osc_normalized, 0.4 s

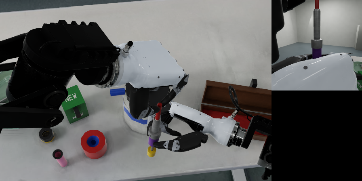R 316 12 229, -37 92 9, 93 37 1, 17, tips -26 119 184, -32 163 205, -38 125 157, -59 130 148, -79 136 140. L 317 3 377, -28 -16 -95, 57 -82 -4, 6, tips 10 124 195, 12 165 201, 23 127 151, 45 133 145, 66 138 140. Camera 82 64 888, 47 -4 -88, -8 -100 0

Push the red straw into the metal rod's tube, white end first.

[0.000, 0.000, 0.000, 0.000, 0.000, 0.000, 0.99, 0.000, 0.000, 0.000, 0.000, 0.000, 0.000, 0.000, 0.000, 0.000, 0.000, 0.000, 0.000, 0.000, 0.000, 0.000, 0.000, -0.001, -0.098, 0.000, 0.000, 0.000, 1.00, 0.000, 0.000, 0.000, 0.000, 0.000, 0.000, 0.000, 0.000, 0.000, 0.000, 0.000, 0.000, 0.000, 0.000, 0.000]
